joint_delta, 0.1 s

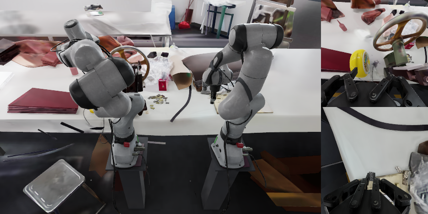R joints 23 0 -20 -159 -3 158 -76, 381 -291 55, -1 -2 -100, 99 -15 0, 15. L joints 14 -50 22 -154 2 128 29, 347 513 368, 45 -3 -89, 1 -100 4, 88. Camera -724 101 966, 75 0 -66, 0 -100 0

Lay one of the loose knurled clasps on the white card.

R469478472489504495486485
